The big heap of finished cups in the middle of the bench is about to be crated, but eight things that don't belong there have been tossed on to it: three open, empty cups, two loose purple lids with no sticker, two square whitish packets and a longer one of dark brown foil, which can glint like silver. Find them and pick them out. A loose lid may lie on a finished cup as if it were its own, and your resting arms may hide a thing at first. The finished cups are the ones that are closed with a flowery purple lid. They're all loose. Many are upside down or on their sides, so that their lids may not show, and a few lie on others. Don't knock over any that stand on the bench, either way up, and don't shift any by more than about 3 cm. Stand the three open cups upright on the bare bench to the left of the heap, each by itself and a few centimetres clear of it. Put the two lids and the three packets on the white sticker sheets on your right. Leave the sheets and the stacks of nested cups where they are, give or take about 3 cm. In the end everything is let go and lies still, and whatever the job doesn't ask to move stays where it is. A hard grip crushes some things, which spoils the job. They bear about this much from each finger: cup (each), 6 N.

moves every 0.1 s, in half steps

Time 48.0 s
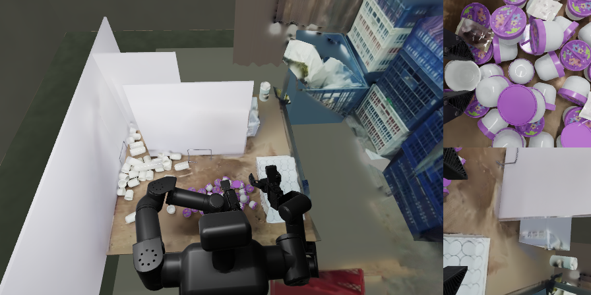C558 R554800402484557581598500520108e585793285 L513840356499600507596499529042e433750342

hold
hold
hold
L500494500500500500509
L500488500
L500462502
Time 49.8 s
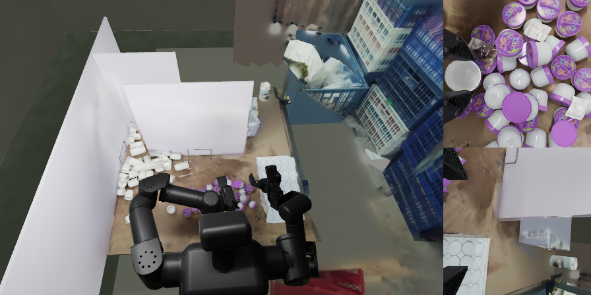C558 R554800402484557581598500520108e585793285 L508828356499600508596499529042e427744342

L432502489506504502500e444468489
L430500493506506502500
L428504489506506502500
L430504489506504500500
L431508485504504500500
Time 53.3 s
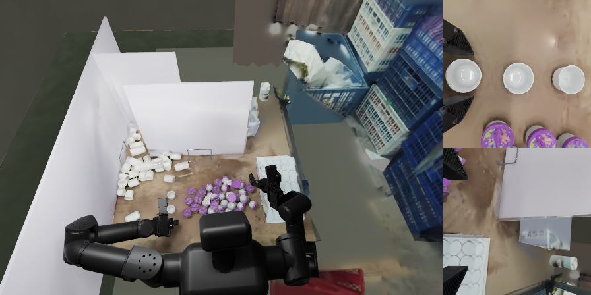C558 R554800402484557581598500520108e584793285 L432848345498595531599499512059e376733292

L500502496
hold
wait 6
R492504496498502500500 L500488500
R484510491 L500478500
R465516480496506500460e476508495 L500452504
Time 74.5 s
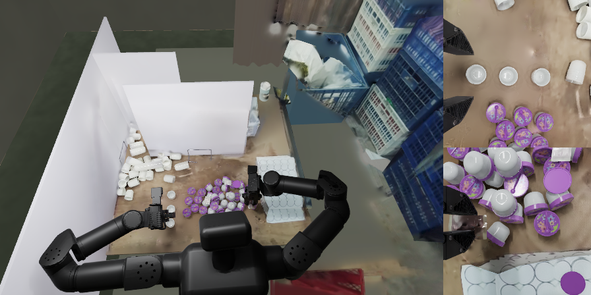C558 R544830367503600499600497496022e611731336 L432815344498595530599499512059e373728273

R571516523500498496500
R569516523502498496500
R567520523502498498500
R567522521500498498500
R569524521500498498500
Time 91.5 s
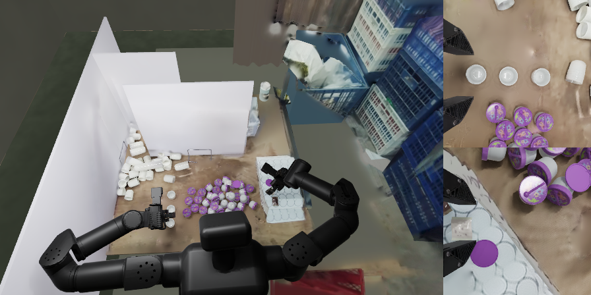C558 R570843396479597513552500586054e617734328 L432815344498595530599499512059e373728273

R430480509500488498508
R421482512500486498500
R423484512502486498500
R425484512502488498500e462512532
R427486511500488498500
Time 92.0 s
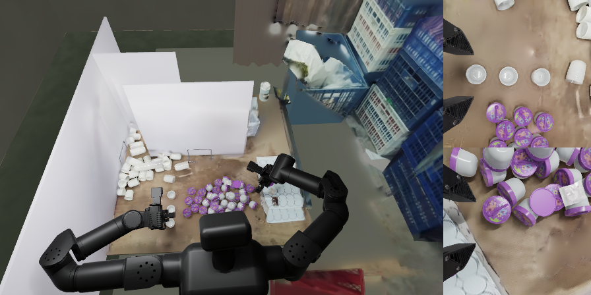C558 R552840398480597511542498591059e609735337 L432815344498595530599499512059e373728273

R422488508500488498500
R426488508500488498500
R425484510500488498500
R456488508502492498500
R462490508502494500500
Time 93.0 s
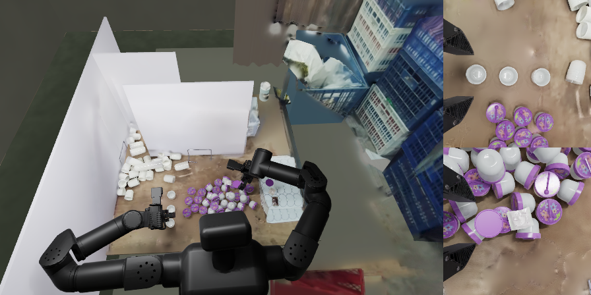C558 R529836400481598508529498596059e593735347 L432815344498595530599499512059e373728273

R478494505502496498500
R482494503
R484494505500496500500
R484494505
R490496504e492508502
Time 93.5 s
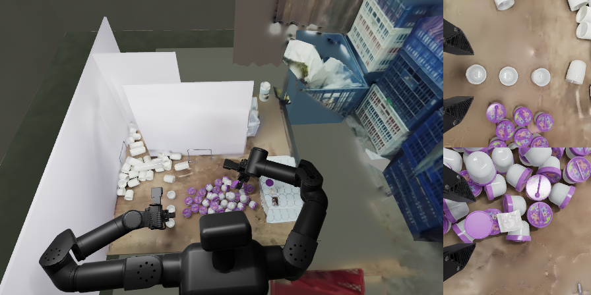C558 R525836401482598508527497596059e590735349 L432815344498595530599499512059e373728273

R490498502e494508502
R486498499500498500500
R490498500
R496498500
hold
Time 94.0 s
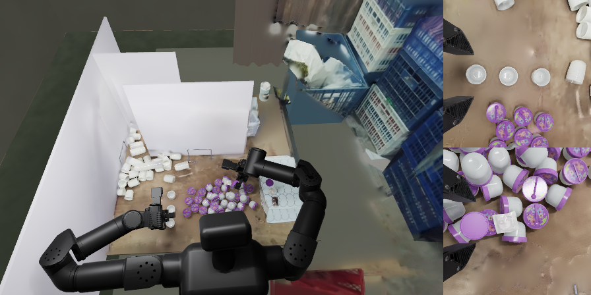C558 R524835401482598507526497597059e589737349 L432815344498595530599499512059e373728273

hold
R500508502
R500520502
R498536500
R498544498
R500538496
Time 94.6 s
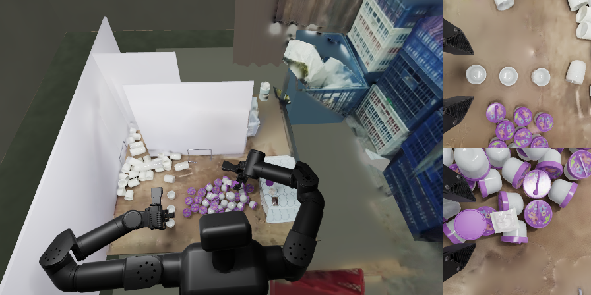C558 R524842402482598508526497597059e587739349 L432815344498595530599499512059e373728273

R500530496
R498518498
R498512498
R498504500498500498495
R500502500498500498495
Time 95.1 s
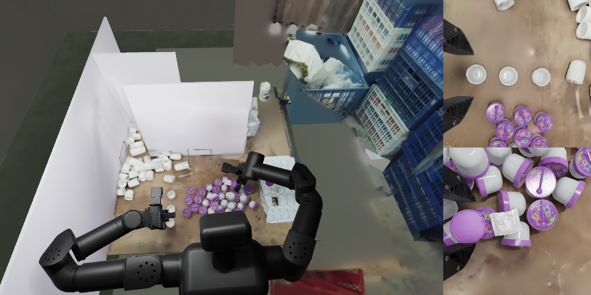C558 R524846401483598507526498597057e586741349 L432815344498595530599499512059e373728273

R498500502500498500495
R500500502502500500495
R500498500500500500495
R498498498498500500495
R498498500500500500495
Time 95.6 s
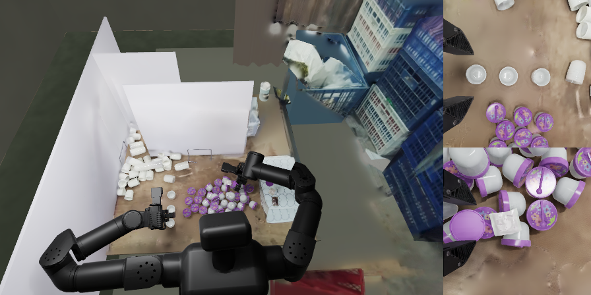C558 R524846401483598507526498597050e586741349 L432815344498595530599499512059e373728273

R500500500502500500495
R500500500500500500495
R498500498498500502495
R500500500500500500495
R500500500502500500495
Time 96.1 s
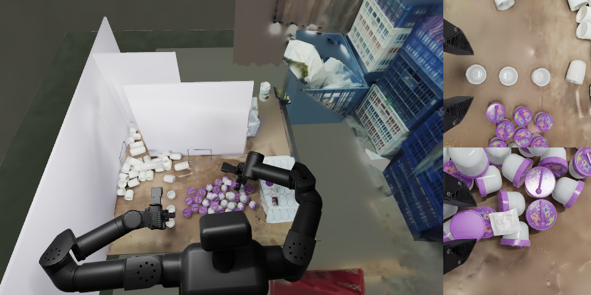C558 R523845402483598507526497597046e586741349 L432815344498595530599499512059e373728273

R500500500500500500508
R498494498
R500488502
R500462502
R498440502
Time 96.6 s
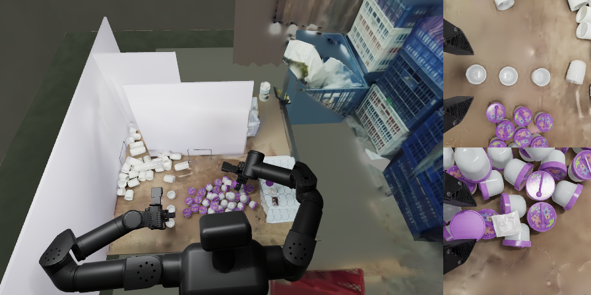C558 R524841401483598506526498597046e587739349 L432815344498595530599499512059e373728273

R496438506
R498448504
R500472502
R498488504
hold
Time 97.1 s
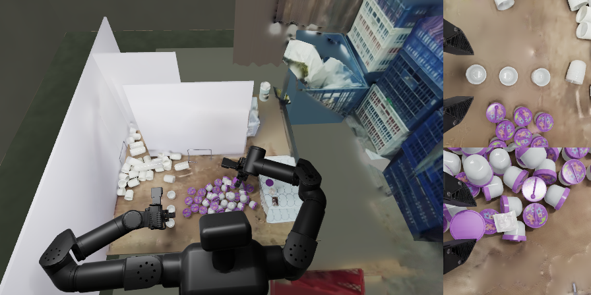C558 R524833401483598507526498597046e589735349 L432815344498595530599499512059e373728273

hold
R508500506502502502500
R516502511502506502500
R533508524504514504500
R546512534504520506500
R560514541504522508500
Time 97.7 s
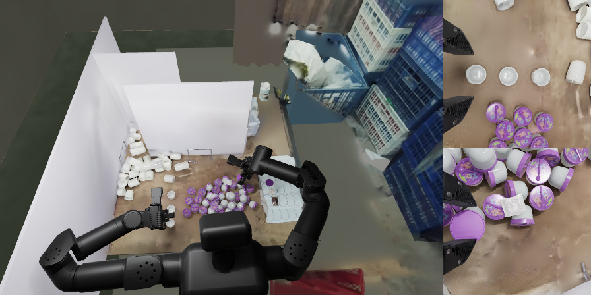C558 R531835407480597511535497593046e593736347 L432815344498595530599499512059e373728273

R558514541504522508500
R560514541504524508500
R558514541506524508500
R560516541506524508500
R560516539504524508500
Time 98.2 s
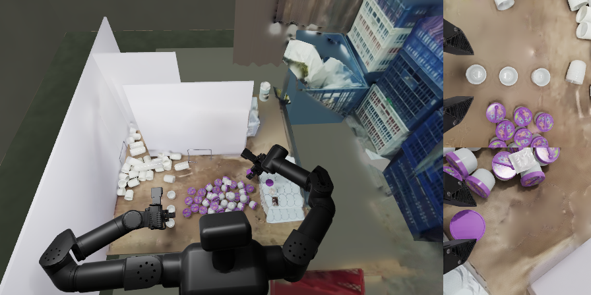C558 R545838417476595520554496584046e599740343 L432815344498595530599499512059e373728273

R560516541504524508500
R560514543506524508500
R562516541506524508500
R562516541504524508500
R562516541504524508500
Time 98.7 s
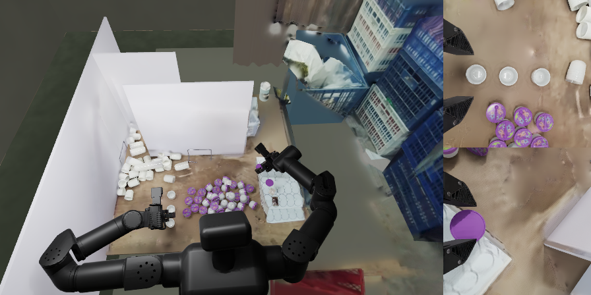C558 R558841427474592528569498572046e602743340 L432815344498595530599499512059e373728273

R558514541506524508500e498526490
R535510522504514504500e498520492
R527512517502512504500
R529512523502512504500
R531514521502512504500
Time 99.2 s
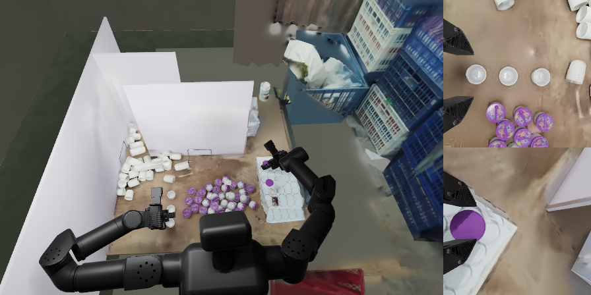C558 R570844435474590535579499561046e600747339 L432815344498595530599499512059e373728273

R517520513502508504500
R510524506
R506522502500504500500
R506518504
R506514502
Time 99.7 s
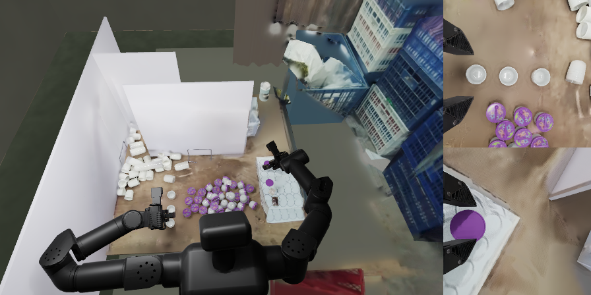C558 R572848437474589537582500558046e598749340 L432815344498595530599499512059e373728273

R504514502
R502518500
R500518498
R502514498
R502508498500500500515
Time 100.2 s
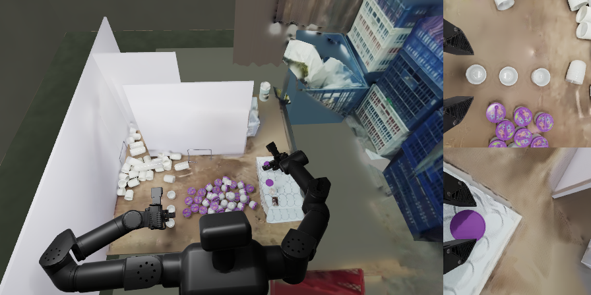C558 R572851437474589537582500558048e596751340 L432815344498595530599499512059e373728273

R502504498500500500515
R502502498500500500511
hold
hold
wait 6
R500488500
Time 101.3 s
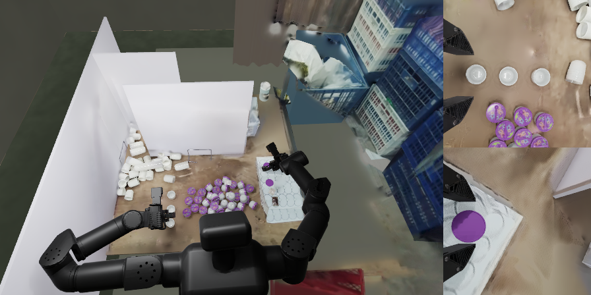C558 R572851437474589537582500558060e597750340 L432815344498595530599499512059e373728273

R500478500
R494458500500502500500
R486442499500504500500
R466450490498510500493
R451468482496514500493
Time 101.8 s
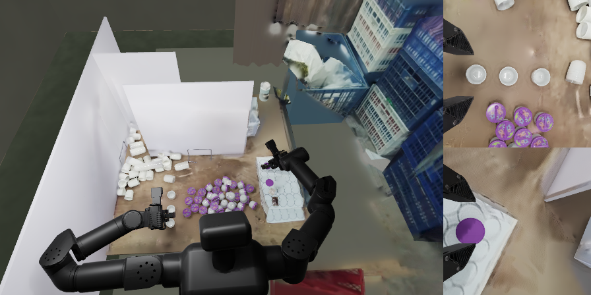C558 R569842434477590537585500552057e601747339 L432815344498595530599499512059e373728273

R437482471494514500494
R435488469492516500500
R431490467492516500500
R431490469494516500500
R431490467494516502500
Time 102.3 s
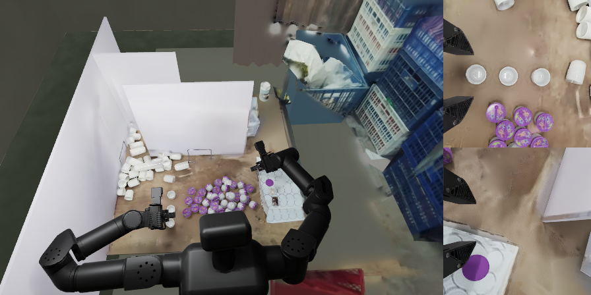C558 R554839427485593535592501538053e597750340 L432815344498595530599499512059e373728273

R434492465492516502500
R434492465492516500500e466538500
R433492467492516500500e462542498
R428494465492516502500
R434494465492518500500
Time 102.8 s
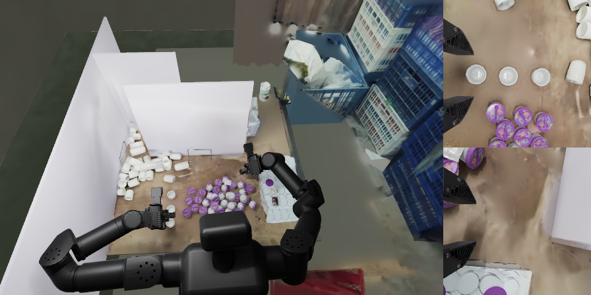C558 R538837418492595530597501522053e589758340 L432815344498595530599499512059e373728273

R431492467492518502500
R433492467492516502500
R433492467494516500500
R434492465494516500500
R457496476496508502500
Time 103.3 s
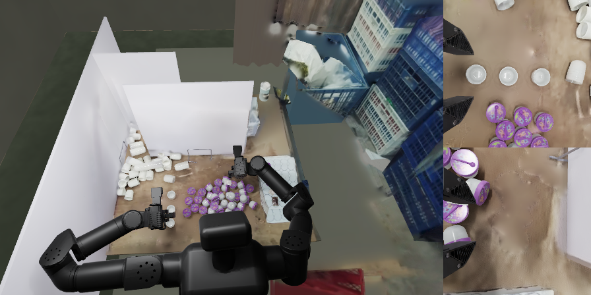C558 R523835410497597525600502507053e581765339 L432815344498595530599499512059e373728273

R465498482496508502500
R467494482496512498500
R455494478494508500500
R471498487496504502500e492492508
R480498491498506500500e500488510
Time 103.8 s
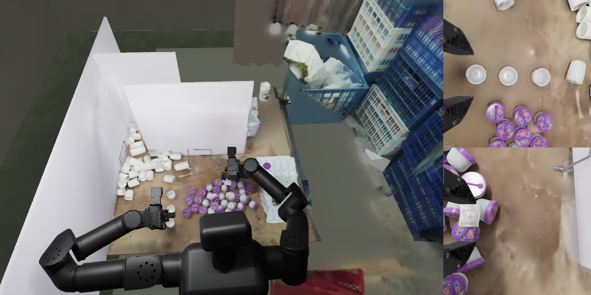C558 R516835406499598522600502499053e576766339 L432815344498595530599499512059e373728273

R488496493
R480496491498502500500
R482496491498504500500
R484498493e500486510
R484498491498504500500e503480512
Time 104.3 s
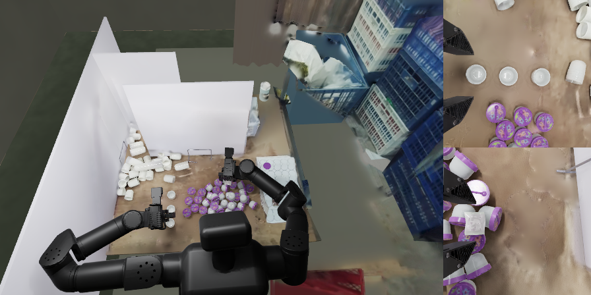C558 R512834403500598520600501495053e575765341 L432815344498595530599499512059e373728273

R496496500
R496496500
R492498498
R494500498e504486508
R496500498e504486508
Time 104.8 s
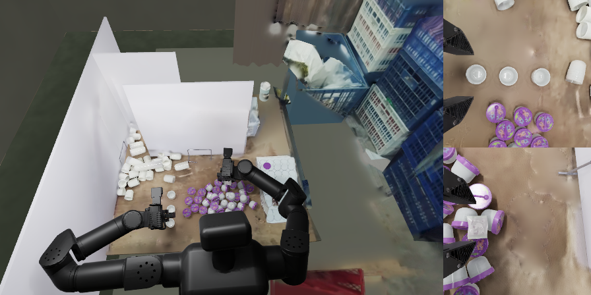C558 R510834403500598520600501494053e575763342 L432815344498595530599499512059e373728273

R504496502
hold
hold
hold
R500510504494500504500
R500522506488498507500
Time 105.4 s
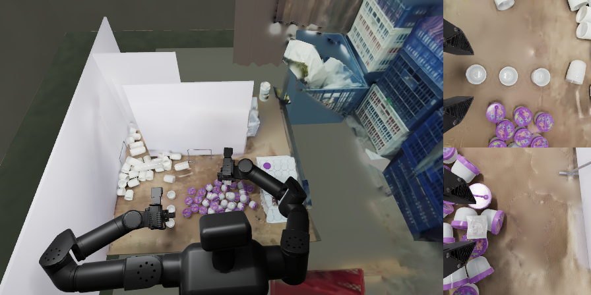C558 R510835403498598517600503495053e575761343 L432815344498595530599499512059e373728273

R504534506490498506500
R504540506494498504500
R502538502e494492506
R504530500e496492506
R504518500
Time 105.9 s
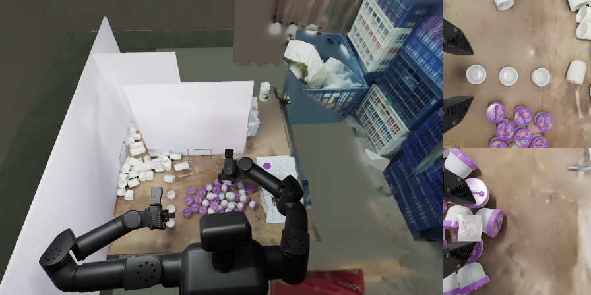C558 R510843403495599513600505496053e573760344 L432815344498595530599499512059e373728273

R504512502
R502504502500500500495
R500502500500500500495
R500500500500500500495
R500500500500500500495
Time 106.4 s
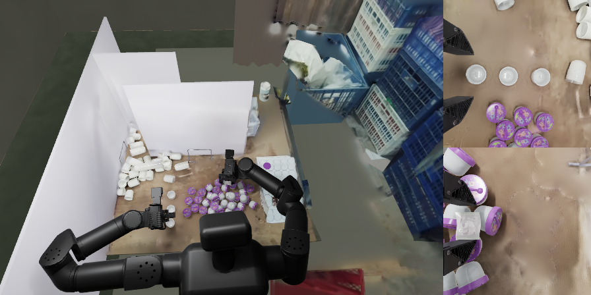C558 R511844404496599513600505496049e573760344 L432815344498595530599499512059e373728273

R500500500500500500495
R500500500500500500495
R500500500500500500495
R500500500500500500495
R500500502500500500495
